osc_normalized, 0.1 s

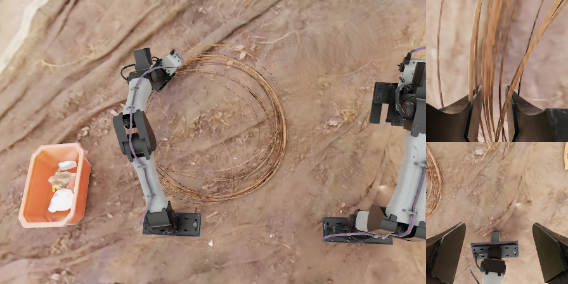R 288 -359 630, 46 -2 -89, -9 -100 -3, 87. L 561 399 319, 49 -9 -87, -68 -66 -31, 29. Camera -33 -64 1575, 25 18 -95, 4 -98 -18

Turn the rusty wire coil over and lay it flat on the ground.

[0.000, 0.000, 0.000, 0.000, 0.000, 0.000, -1.00, -0.010, -0.010, -0.015, 0.003, 0.015, -0.002, 1.00]
